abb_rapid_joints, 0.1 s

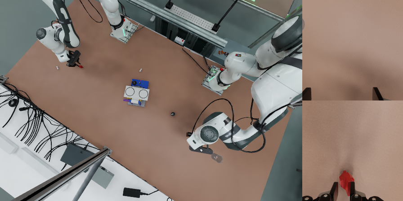R joints -29 13 18 -138 -9 153 -103, 493 -629 57, 2 -1 -100, 99 14 1, 22. L joints 12 6 -17 -132 24 134 -46, 516 530 148, 3 28 -96, 39 -89 -24, 89. Camera 594 201 971, -16 -10 -98, -51 86 -1
T_ROB_R: MoveAbsJ [-29.4,13.2,17.5,-138.1,-9.1,152.9,-102.5], vmax, fine, tool0;
T_ROB_R: g_MoveTo 22.0;
T_ROB_L: MoveAbsJ [12.0,6.3,-16.9,-132.0,23.7,134.2,-45.8], vmax, fine, tool0;
T_ROB_L: g_MoveTo 88.8;

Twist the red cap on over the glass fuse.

T_ROB_R: MoveAbsJ [-29.1,15.3,17.0,-137.5,-10.0,153.1,-101.7], vmax, fine, tool0;
T_ROB_R: g_MoveTo 21.6;
T_ROB_L: MoveAbsJ [17.4,8.1,-11.7,-128.9,15.3,135.0,-51.8], vmax, fine, tool0;
T_ROB_L: g_MoveTo 89.0;
